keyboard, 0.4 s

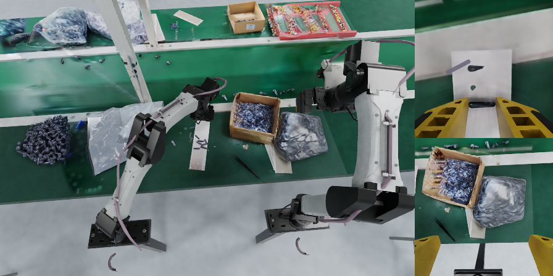R 318 562 421, -5 90 43, 100 3 5, 94. L -40 852 581, 3 95 31, 100 0 -9, 28. Camera 871, -2 87 49, 100 3 0

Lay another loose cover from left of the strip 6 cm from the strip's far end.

L> s1 x10
